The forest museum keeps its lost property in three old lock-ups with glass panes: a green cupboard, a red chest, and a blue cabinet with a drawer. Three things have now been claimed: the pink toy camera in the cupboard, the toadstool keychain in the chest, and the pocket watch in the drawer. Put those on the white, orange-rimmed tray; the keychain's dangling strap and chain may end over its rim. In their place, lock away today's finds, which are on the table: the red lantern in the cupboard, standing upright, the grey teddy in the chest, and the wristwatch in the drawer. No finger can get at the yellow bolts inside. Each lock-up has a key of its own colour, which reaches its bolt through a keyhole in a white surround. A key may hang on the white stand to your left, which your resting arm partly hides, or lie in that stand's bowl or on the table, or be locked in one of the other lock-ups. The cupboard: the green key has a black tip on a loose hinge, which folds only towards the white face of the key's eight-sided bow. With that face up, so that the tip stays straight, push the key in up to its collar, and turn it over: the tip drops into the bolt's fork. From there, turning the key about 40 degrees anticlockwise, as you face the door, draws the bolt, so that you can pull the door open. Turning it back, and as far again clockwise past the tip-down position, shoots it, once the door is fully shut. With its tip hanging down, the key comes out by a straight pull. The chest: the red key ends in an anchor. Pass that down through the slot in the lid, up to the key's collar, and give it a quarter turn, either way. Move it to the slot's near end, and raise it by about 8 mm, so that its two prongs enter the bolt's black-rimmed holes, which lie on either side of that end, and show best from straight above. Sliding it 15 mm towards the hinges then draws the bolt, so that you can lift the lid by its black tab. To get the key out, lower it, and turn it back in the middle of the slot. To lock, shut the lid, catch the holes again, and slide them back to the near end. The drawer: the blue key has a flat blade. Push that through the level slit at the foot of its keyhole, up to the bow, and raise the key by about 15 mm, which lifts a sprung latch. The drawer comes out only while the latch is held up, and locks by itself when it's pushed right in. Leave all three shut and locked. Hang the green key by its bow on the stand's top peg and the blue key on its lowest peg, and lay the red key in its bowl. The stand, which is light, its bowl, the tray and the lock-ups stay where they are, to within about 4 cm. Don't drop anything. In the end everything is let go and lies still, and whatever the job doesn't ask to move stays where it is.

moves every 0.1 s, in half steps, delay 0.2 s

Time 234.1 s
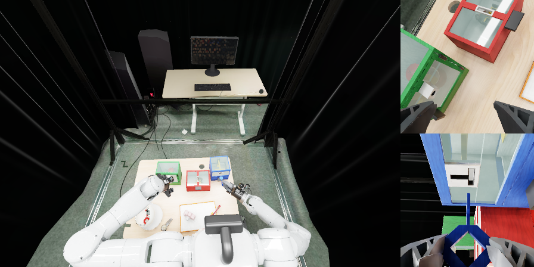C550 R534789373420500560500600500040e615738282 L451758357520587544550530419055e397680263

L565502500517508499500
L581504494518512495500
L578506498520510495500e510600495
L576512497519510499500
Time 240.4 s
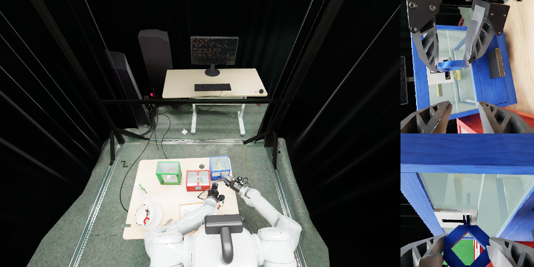C550 R534790387421500561499600500040e608741291 L525789375524540588489592461024e441751278

hold
hold
hold
R500496500
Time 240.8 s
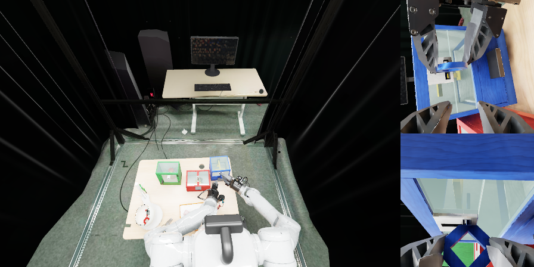C550 R533790388421499561499600500040e607741292 L525789375524540588489592461024e442751278

R500492500
R502486499 L506528508
R504486499 L514556517e542518483
R504482501 L514572517e551520483
R502482501 L511568520
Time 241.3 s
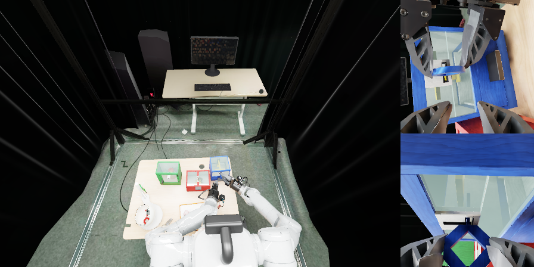C550 R533789387421500561500600499040e608741291 L527792377525539589490592462024e444752278

R502484501 L512556524
R502486501 L512542524
R502490501 L506526516
R502494501 L505518518
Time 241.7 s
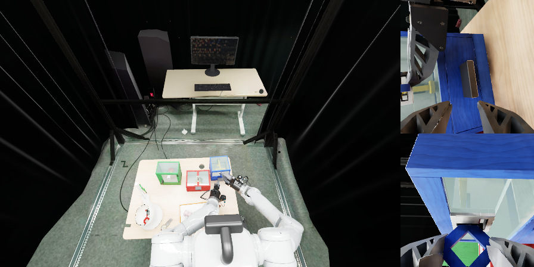C550 R533786387421500561499600500040e610740290 L530804381525540588490592462024e453755277

L506514523
L506510523
L503508518
L502504509
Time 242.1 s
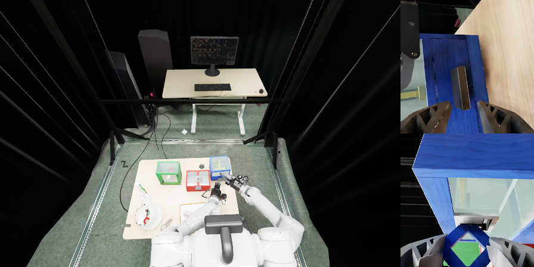C550 R533786387421500561499600500040e610740290 L531808384525540588490592461024e457755279

L502502509
L503504511
L503502511
L501502511
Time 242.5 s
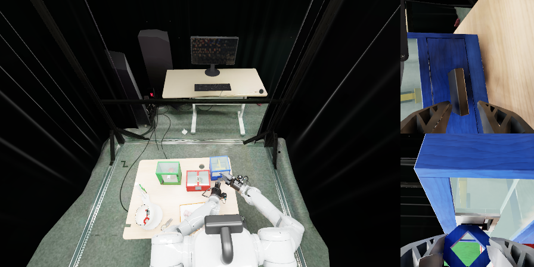C550 R533785387421500561499600500040e610740290 L532809386524540588489592461024e459755281

L501504511
L501504511
L500502506502500501483
L501500504502500501483
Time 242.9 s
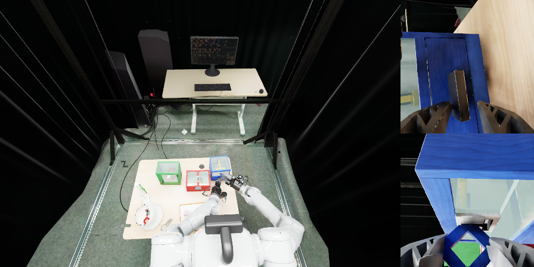C550 R533785387421500561499600500040e610740290 L532810388524540588489592461024e460755282

L500506500498500501491
L498506499498500501491
L498506499498500501491
L498506499
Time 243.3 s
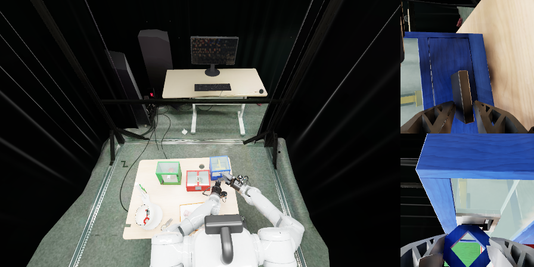C550 R534785388421499561499600500040e610740290 L533809389525539589490592463017e461755282

L498506499
L499506498
L499506498
L498506499
L498506499
L498506499
L498506499
L499506498
L499506498
L498506499
L498506499
L498506499
L498506499
L499506498
L500504485
L501504473496500501490
L503504468495500503490
L502504471
L500504477496500501490
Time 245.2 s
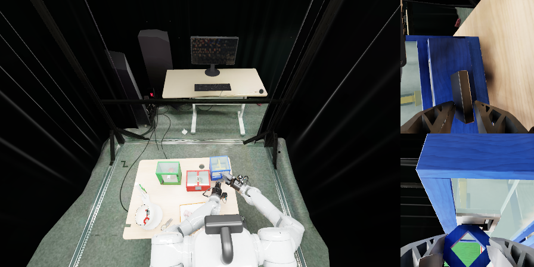C550 R534785388421499561499600500040e610740290 L533809386524540588489592461017e460755281

L500504485
L501504488
L499504487
L500504485
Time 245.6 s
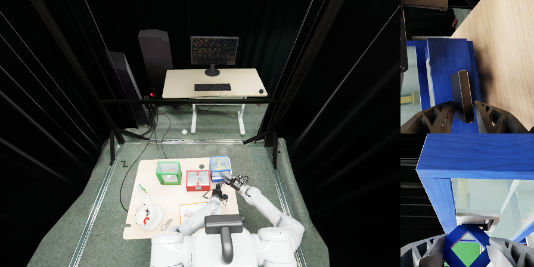C550 R534785388421499561499600500040e610740290 L533809382524542588489591460018e459755279

L500504485498500501490
L500502485
L499502487
L500502492
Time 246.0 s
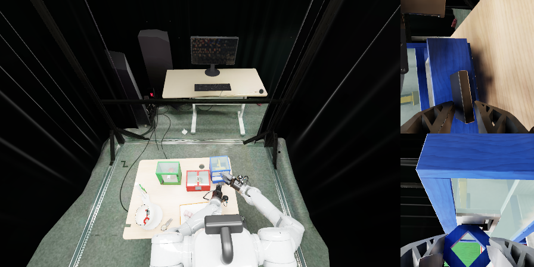C550 R534785388421499561499600500040e610740290 L534809380524542587489591459018e458755278

L499502498
hold
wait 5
L500502500498500501514
L500502500498500501514
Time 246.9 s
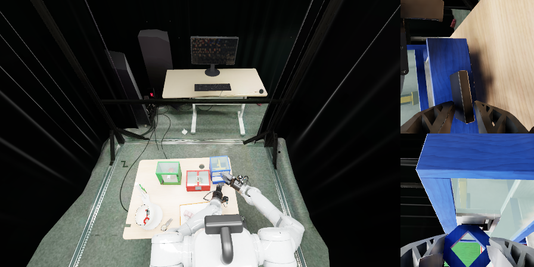C550 R534785388421499561499600500040e610740290 L534809379524543587489590459018e458755278

L500500500500500500510
hold
hold
hold
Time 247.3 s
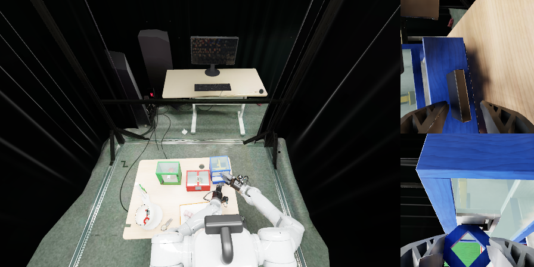C550 R534785388421499561499600500040e610740290 L533810379523544587488590458030e458755278

hold
R499508498
R499518496
R499520498 L493488481
R498516499 L485478465501502498500
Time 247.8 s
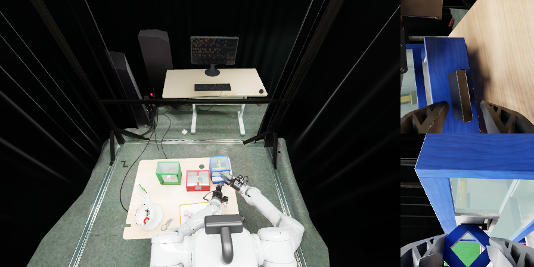C550 R534787387421499561499600500040e610740290 L533809379523544587488590458030e456755277

R498510501 L479458465508510494500
R498510501 L476442474515514492500
R498508501 L475446485512512493500
R500506500 L484442489515516492500
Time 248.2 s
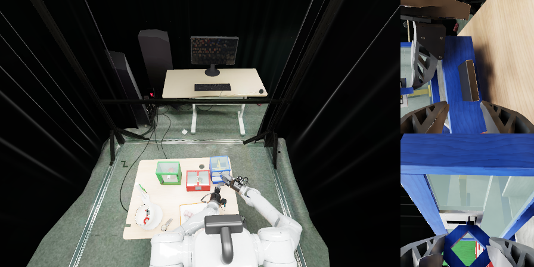C550 R534789387421499561499600500040e608741291 L529802373530538588489593464030e448754273

L488434492522520490500
R500502492 L491438495522520490493
R501502484 L498442499520522489493
R502504486 L499446502520520489492
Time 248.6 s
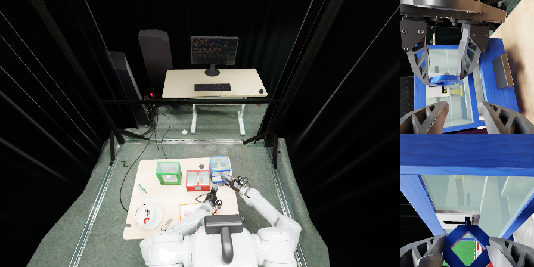C550 R533789387421499561499600500040e608741291 L527791371542526587491597476029e438751270

R500502494 L497454503519516493495e483490495
L499464502514512494500e488494497
L497482503507506496500
L498486501505506497495
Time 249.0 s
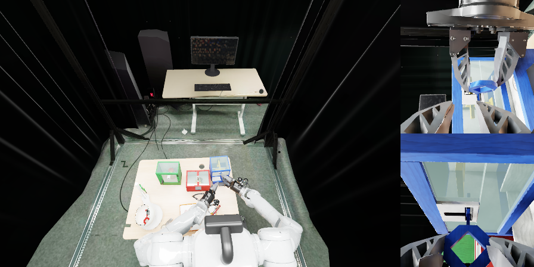C550 R533790385421499561499600500040e609741290 L528780370556509582496600491020e432748270

L499482502507506498495
L497482503507506498500
L499484502507506498500
L497488503504504499500
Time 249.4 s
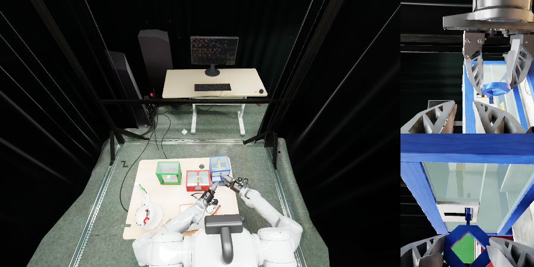C550 R533790385421499561499600500040e609741290 L528777370560505580498600495015e431747270

L499490504504504499500
L499488504505504497500
L497488503
L497492503504502499500
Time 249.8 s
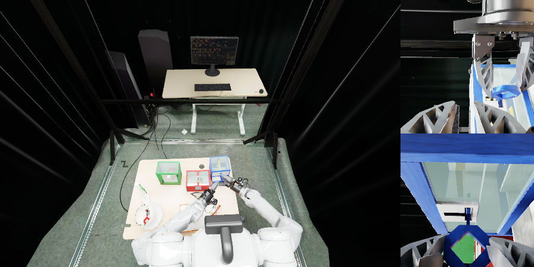C550 R534790385421499561499600500040e609741290 L528774370563502578499600498015e430746271

L499494502
hold
hold
hold
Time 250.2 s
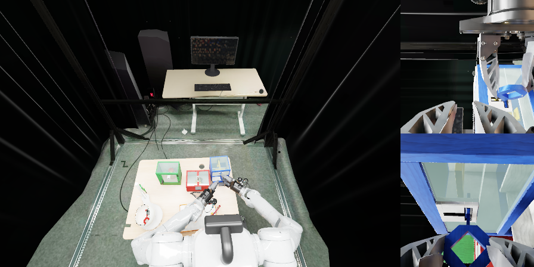C550 R534790385421499561499600500040e609741289 L528773370564499577500600500015e430746271

R502500478
R505500454
R505472445
R504442451
R503416455
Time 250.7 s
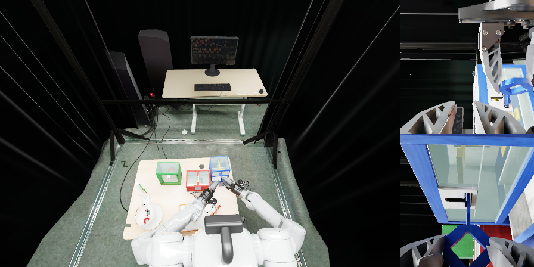C550 R534789379421500561500600500040e612739286 L528773370564499577500600501015e430746271

R501408454
R498440470e530472469
R497480489e505498483
hold
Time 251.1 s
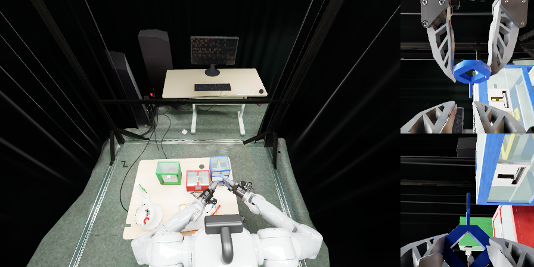C550 R535774371421500562499600500040e623731279 L528773370564499577500600501015e430746271

hold
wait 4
L511498518
L520496531499498502500
L520496531
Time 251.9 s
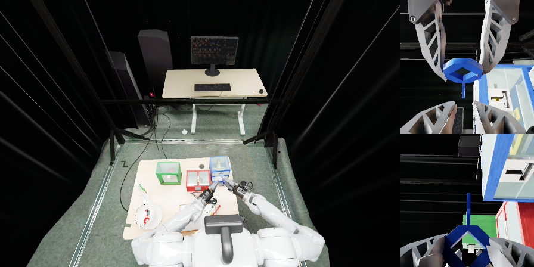C550 R535773371421499561499600500040e624731277 L528773371564499577500600501015e430746272

L516500525
L513502520
L513502514
L510502509
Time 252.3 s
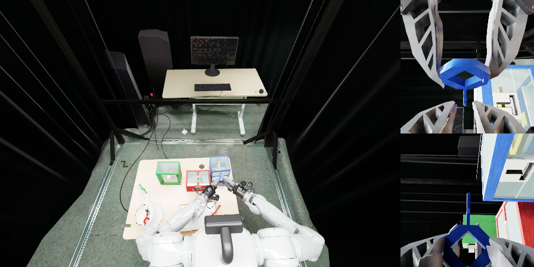C550 R535773371421499561499600500040e624731277 L532772377563500578499600501015e434748276

L508504507
L507504506
L508504507
L508502507
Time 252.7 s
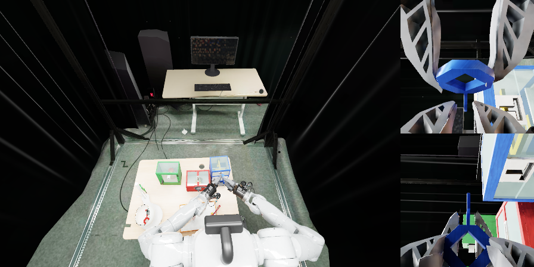C550 R535773371421499561499600500040e624731277 L534772379563500578500600501015e436749278

L508502507
L507504504
L504504501499500502485
L502504499499500502485
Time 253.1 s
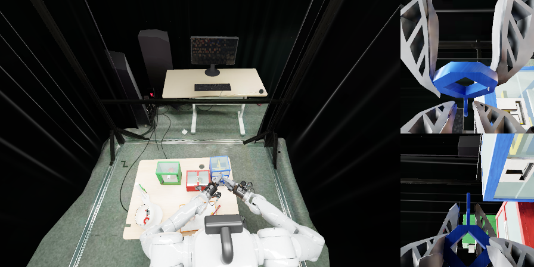C550 R535773371421499561499600500040e624731277 L535772381563500578500600501015e438749279

hold
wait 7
R500500500500500500514
R500500500500500500514
R500500500500500500511
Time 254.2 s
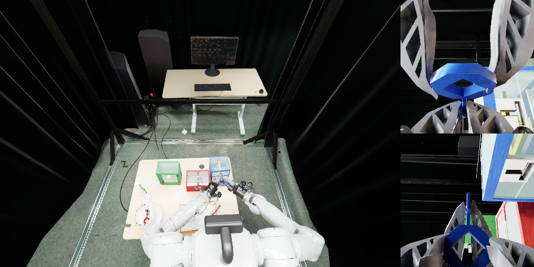C550 R535773371421500561499600500041e624731277 L535773381563500578499600501003e438749279

hold
hold
hold
hold
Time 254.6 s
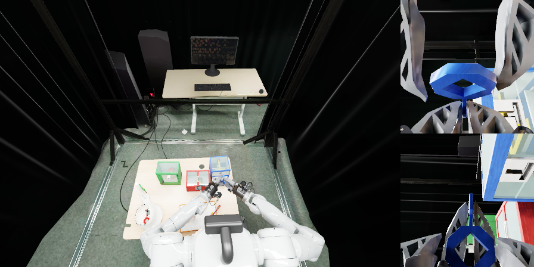C550 R535773371421500561499600500052e624730276 L536773381563501578499600500003e438749279

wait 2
R513500489
R527500479
R528506481500500492500 L472500488488502497498
R522510488500498485500 L445500476479502494498
R519508491500498485500 L429500473479500494498
R516506494501498490500 L457498481487500496498
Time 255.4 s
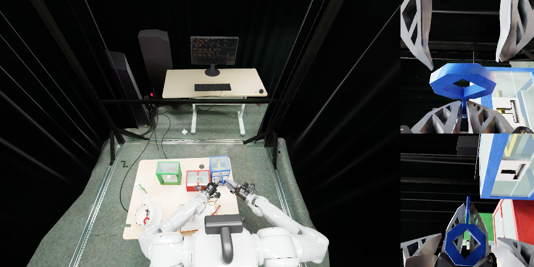C550 R539773367421502561502600500052e626728275 L532773379564504577501600495003e435748277

R506508502500496485493 L457500481487502496498
R499512510500496477493 L443500473481502494498
R496508513501496475500 L429504473478500496498
R497504510500498485500 L458500480487500496498
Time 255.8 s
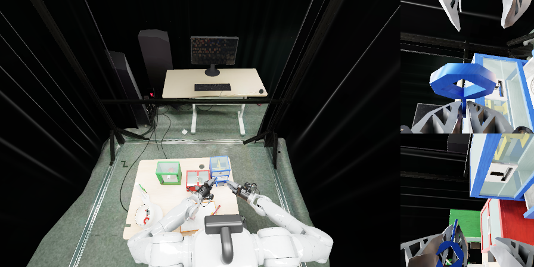C550 R541776367420511559513599500048e629724275 L521773375565511576505598482003e425743272

R497504510502496486494 L457500481487500496498
R497512510500496477494 L445502474479502494498
R496508513501496475500 L431502474476502495498
R497502510503496484500 L456500481486502498498
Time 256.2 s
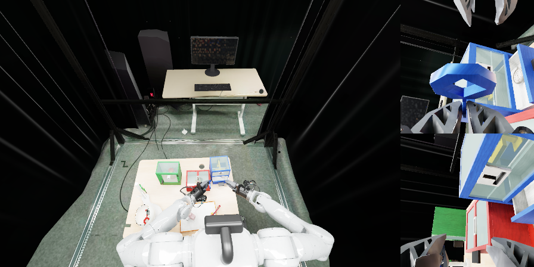C550 R540778369421522557527596500042e629723277 L510773370565518573509595469003e417735267

R497504510503496484495 L456500481488500499498e475468478
R497512510500496479495 L445502474479500494498e468454474
R497508512500494477500 L431502472477500493498
R497502510501496484500 L455500483486502498498
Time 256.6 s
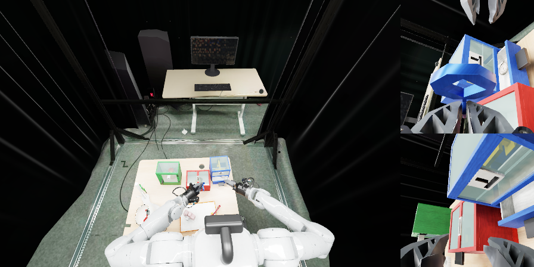C550 R539780371423533555541591502037e630721279 L500773365567525570513589456003e409726263

R497502510503498484495e495506503 L456502481486502498498
R497510510502496480495e492510506 L445502474481502494498
R492508512500496479500 L431504472478502496498
R495502511500496485500 L456504481486500498498
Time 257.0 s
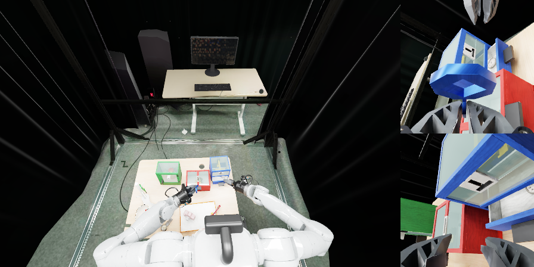C550 R539782373427544553554584503032e629722281 L489773360569531566516582445003e403716260

R493502510502496486495 L453506482485500500498
R497510512500496477495 L441504475479502494498
R492508512500494477500 L426504474478502496498
R493500510502496486500 L451508484485500500498
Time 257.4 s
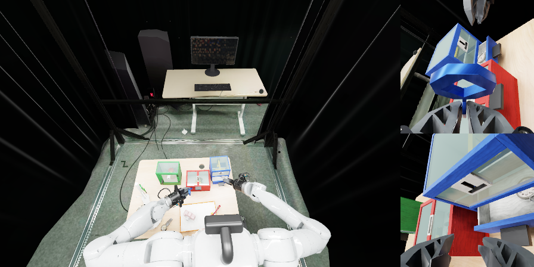C550 R538785375434556550567574505027e627723284 L477773355572536560519572433003e399703260

R493504508502498486495 L451508482485498500498
R495510509500496479495 L441504475480498496498
R492508512500494477500 L425510472476498497498
R494500513502496486500 L453508482485500500498
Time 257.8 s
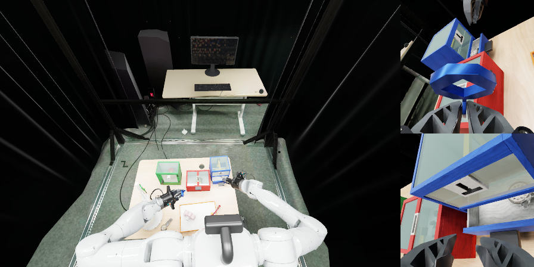C550 R538787377440563549575566507023e626724287 L468773351572540556522564426003e397693261

R493504510500496485494 L451508484487498501498
R497512512500496477494 L440506476480496496498
R492508514503494476500 L424510474478494498498
R495504509502496486500 L453508484487496501498
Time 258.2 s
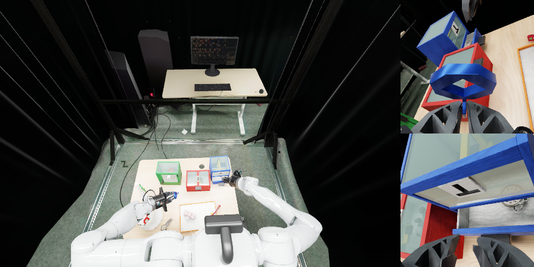C550 R537789379448571547583554509018e623726291 L457773347573545551524553419003e397685262

R495504509500498485495 L453508484487494502498
R499512512498496477495 L440506478480492498498
R489508516500494477500e466520525 L423508478480492498498
R493508517503496476500e466520525 L423510480482488499498
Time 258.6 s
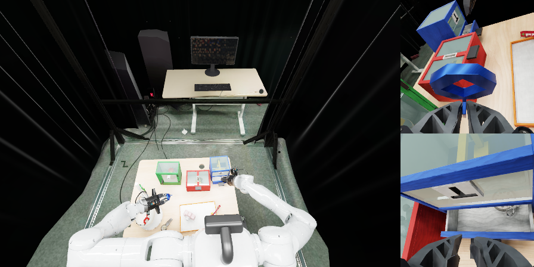C550 R537791380458578546590542512013e619728296 L446774344572549549529543414003e397679263

R494510515501496475500 L423510480479486500498e504472514
R492510514501494475500 L428508477479488500498e505476512
R493510517501494475494 L426508481482486503498
R494510515501494475494 L424508482482482503498
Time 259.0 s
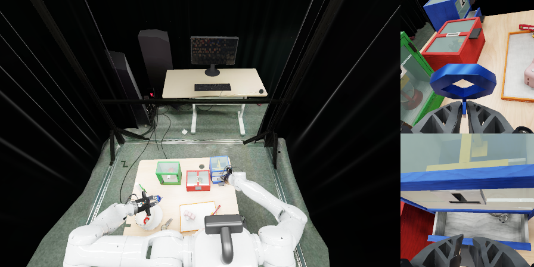C550 R536793384473585545596522516012e611731302 L430775339569555547538528412003e398673265

R494510515501496475500 L426508481480484503498
R494516513501496482496 L426510483482482503498
R492522514499496487500 L423508486482480505498
R499526512499498487500 L428510483482482505498e500498492
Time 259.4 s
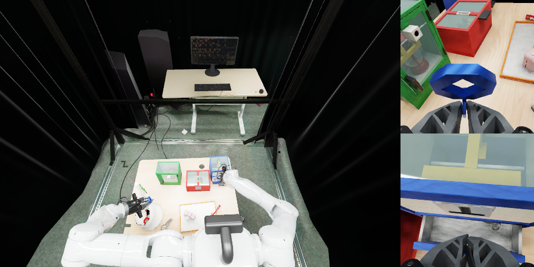C550 R535796386486588545598505520000e604733308 L415776337562561549550517415003e398671266

R499528510500500492500 L427508485482482503498e499504489
R498534508 L426506489483480501498
R500532506 L428506490484482504498
R501522488 L433518495486484504498
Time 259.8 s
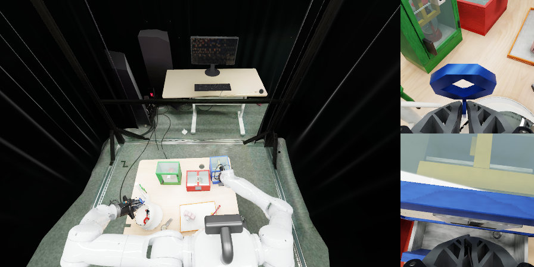C550 R535801388491589545598500520000e600734310 L403778334555568548559508420003e398671265

R504516472 L435530502487484502498
R506512473 L453524505491488502498
R507508469 L464534517498494501498
R508504459 L470550525498496501498
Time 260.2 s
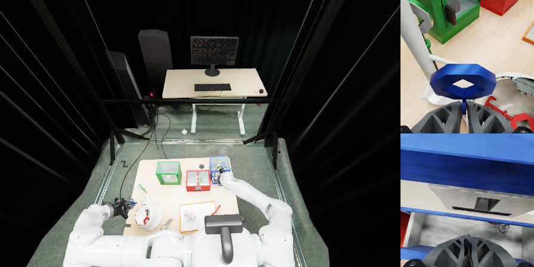C550 R534805386491589545598500520000e601735309 L390782333549574547568501427003e397677264

R506506456 L471552529500494500498
R507506460 L474544540
R507506462 L475548545504496499498
R507506462 L478550548504496499498
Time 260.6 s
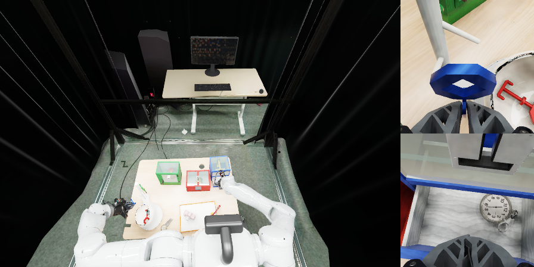C550 R535805379491589545598500520000e604736305 L385794336547576544569499428003e398695261

R505504474 L483528537504496499498
R505504474 L492504521
R506504471 L494496505
R503490482498500499514
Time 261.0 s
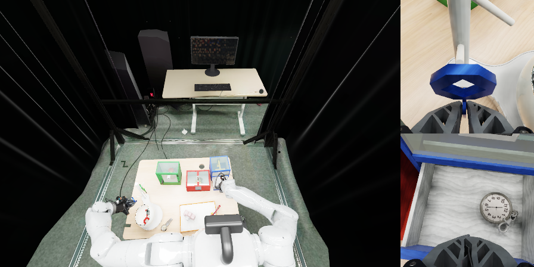C550 R536805374491589545598500520000e606736302 L382802342547575546570500428003e402713266

R502476499498500499509
R500478506500500500505
R503478503502500501540
R503478497500500500540
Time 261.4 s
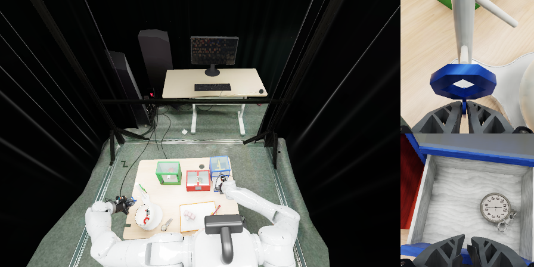C550 R536803371491589544598500520009e608735301 L381802343547575547570500429003e402713266

R504478499500500500527
R504480501502500501508
R504484499
R502488499
